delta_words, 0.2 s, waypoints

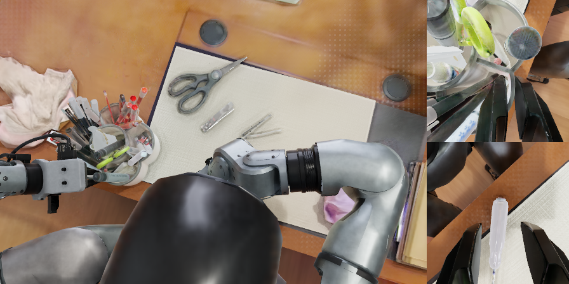R -16 647 2, -28 91 -31, -51 13 85, 32. L -216 623 38, 61 79 7, 6 4 -100, 7. Camera 705, 0 99 16, 100 0 0

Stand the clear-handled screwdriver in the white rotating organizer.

R right 2 down 2 away 2 tipaway 0 L right 0 tipaway 0 close 2
